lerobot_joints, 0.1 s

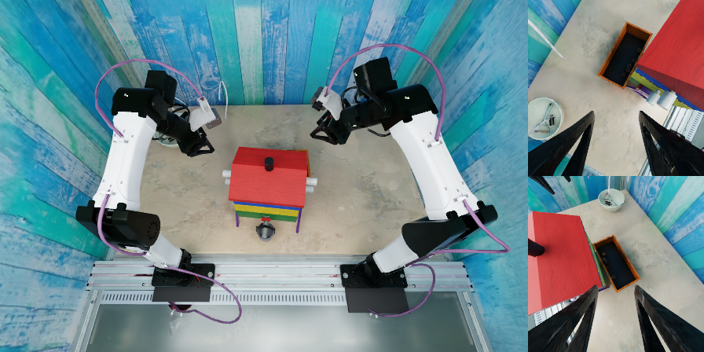R joints 19 93 111 -73 -27 -35, 331 -109 339, 33 60 -73, 88 -47 2, 44. L joints -6 94 110 -87 24 52, 322 207 294, 25 -43 -86, -88 -48 -1, 59. Camera -108 22 852, 49 3 -87, 1 -100 -2
{"right_j1.pos": 18.9, "right_j2.pos": 92.6, "right_j3.pos": 111.0, "right_j4.pos": -73.0, "right_j5.pos": -27.4, "right_j6.pos": -34.7, "right_grip.pos": 49, "left_j1.pos": -5.6, "left_j2.pos": 93.5, "left_j3.pos": 109.9, "left_j4.pos": -87.4, "left_j5.pos": 24.1, "left_j6.pos": 52.1, "left_grip.pos": 65}

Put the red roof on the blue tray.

{"right_j1.pos": 17.8, "right_j2.pos": 92.2, "right_j3.pos": 112.2, "right_j4.pos": -74.6, "right_j5.pos": -29.4, "right_j6.pos": -34.8, "right_grip.pos": 50, "left_j1.pos": -5.6, "left_j2.pos": 93.5, "left_j3.pos": 109.9, "left_j4.pos": -87.4, "left_j5.pos": 24.1, "left_j6.pos": 52.1, "left_grip.pos": 63}
